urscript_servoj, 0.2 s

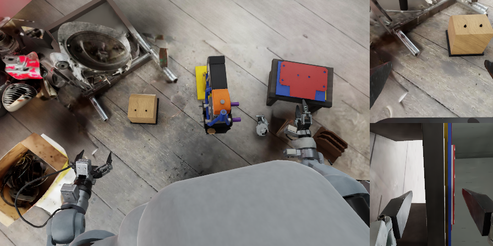R joints -76 47 -11 49 -21 -1 64, 338 -542 122, 97 -25 -9, 9 -2 100, 61. L joints 119 -61 -48 -115 -25 6 15, 301 323 242, 79 -23 -56, -27 -96 0, 101. Camera 102 32 1203, 24 -5 -97, -22 -98 0
servoj([-1.3332, 0.8221, -0.1984, 0.8611, -0.3705, -0.0165, 1.1182]) # right
rq_move(103) # right
servoj([2.0802, -1.0566, -0.8327, -2.0028, -0.4319, 0.1020, 0.2676]) # left
rq_move(0) # left

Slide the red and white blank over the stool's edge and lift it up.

servoj([-1.2496, 0.8385, -0.2048, 0.7879, -0.3821, 0.0192, 1.0743]) # right
rq_move(105) # right
